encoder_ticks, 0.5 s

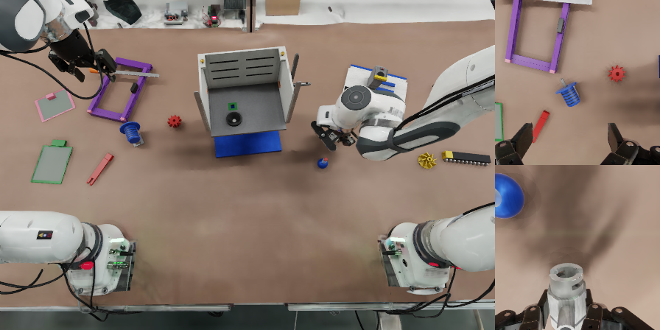R joints 17 12 11 -146 -47 156 -51, 402 -321 43, 18 -19 -97, 83 55 4, 38. L joints -2 -22 -8 -134 0 116 -10, 437 453 332, 0 0 -100, 1 -100 0, 83. Camera -51 23 935, 35 0 -94, 0 -100 -1
2237,2181,2179,389,1516,3818,1471,38,2023,1801,1953,526,2053,3368,1939,83

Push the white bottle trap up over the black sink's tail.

2306,2140,2146,350,1278,3932,1985,0,2023,1801,1953,526,2053,3368,1939,82
